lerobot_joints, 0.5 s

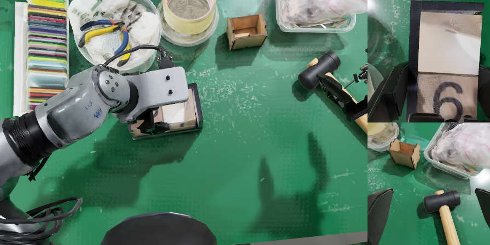R joints -38 -75 -30 -11 37 86 56, 309 -269 152, 72 35 -60, 40 -92 -5, 82. L joints -111 52 -72 -4 -68 64 -42, 278 8 69, 2 -49 -87, -99 -11 4, 60. Camera 130 -7 746, 18 -3 -98, -5 -100 2
{"right_j1.pos": -37.8, "right_j2.pos": -74.6, "right_j3.pos": -29.9, "right_j4.pos": -10.6, "right_j5.pos": 37.5, "right_j6.pos": 85.7, "right_j7.pos": 55.6, "right_grip.pos": 100, "left_j1.pos": -110.5, "left_j2.pos": 51.9, "left_j3.pos": -72.1, "left_j4.pos": -4.1, "left_j5.pos": -68.4, "left_j6.pos": 64.4, "left_j7.pos": -41.7, "left_grip.pos": 74}

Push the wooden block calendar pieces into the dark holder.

{"right_j1.pos": -37.8, "right_j2.pos": -74.6, "right_j3.pos": -29.9, "right_j4.pos": -10.6, "right_j5.pos": 37.5, "right_j6.pos": 85.7, "right_j7.pos": 55.6, "right_grip.pos": 100, "left_j1.pos": -112.5, "left_j2.pos": 47.7, "left_j3.pos": -76.4, "left_j4.pos": 0.9, "left_j5.pos": -58.9, "left_j6.pos": 54.8, "left_j7.pos": -53.4, "left_grip.pos": 58}
